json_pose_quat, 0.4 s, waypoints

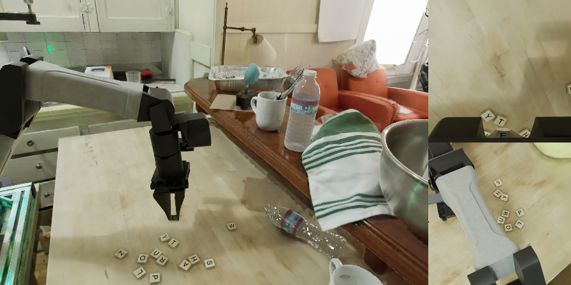R 410 -153 62, 11 -3 -99, 88 -47 11, 15. Camera 282 -590 482, 40 79 -46, 90 -44 4
{"arm": {"position": [0.410, -0.153, 0.062], "rotation": [0.038, 0.856, 0.515, 0.039], "gripper": 0.015}}

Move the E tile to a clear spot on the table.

{"arm": {"position": [0.360, -0.123, 0.074], "rotation": [0.031, 0.942, 0.330, 0.058], "gripper": 0.009}}
